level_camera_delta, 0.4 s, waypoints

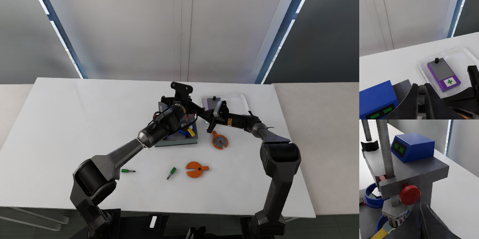R 103 795 551, -88 25 39, 40 0 92, 0. L 40 662 533, 30 49 82, 94 0 -34, 10. Camera 960, 1 84 55, 100 -1 0

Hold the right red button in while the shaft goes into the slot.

R514501505500501500500 L501539499500500500496
